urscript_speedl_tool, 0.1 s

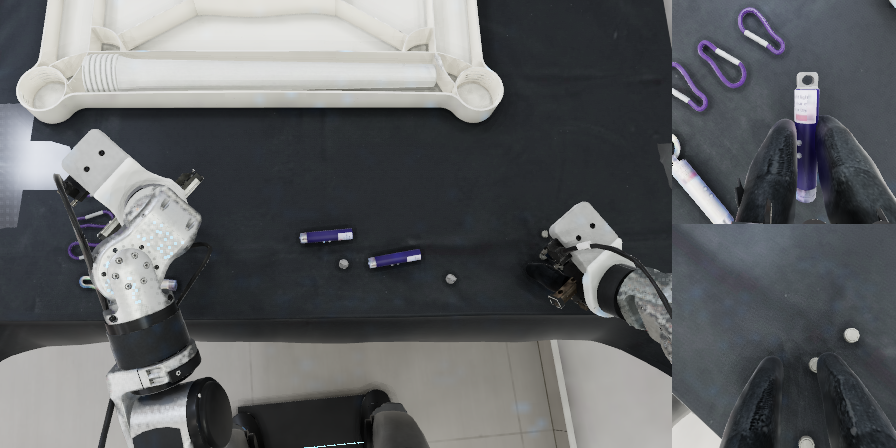R 262 703 148, -38 82 43, 76 1 65, 19. L -192 658 209, -32 86 40, 65 -11 75, 12. Camera 719, 3 96 26, 100 -3 0

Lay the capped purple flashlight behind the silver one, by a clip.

speedl(in_tool([0.003, 0.003, -0.002, 0.00, 0.00, 0.00]), a=5) # right
rq_move(191) # right
speedl(in_tool([0.019, 0.000, 0.026, 0.22, -0.04, -0.71]), a=5) # left
rq_move(255) # left
